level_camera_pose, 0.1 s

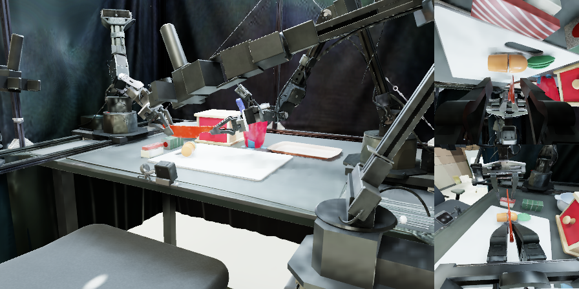R -11 203 1087, -96 26 8, 9 2 100, 4. L -142 207 1091, 74 67 -8, 9 2 100, 38. Camera 287, 0 22 98, 100 0 0
R497551522404526508509502600004 L465552523574567492509502600038

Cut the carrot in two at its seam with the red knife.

R498552521404527508509503600000 L464553524573568494508500600038
